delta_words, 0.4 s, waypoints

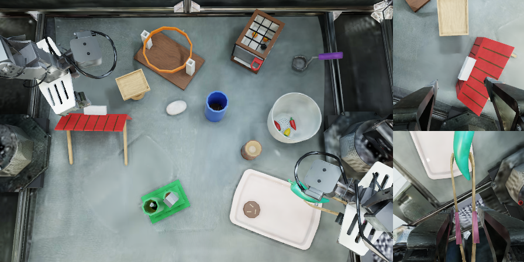R 304 610 -23, 7 100 -5, 52 0 86, 28. L -248 663 238, 24 97 10, 39 0 -92, 64. Camera 845, 2 98 21, 100 -2 0

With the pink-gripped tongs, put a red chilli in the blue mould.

R left 33 up 10 away 102 tipaway 3 cw 21 tipleft 2 close 10 L right 0 tipaway 0 open 1
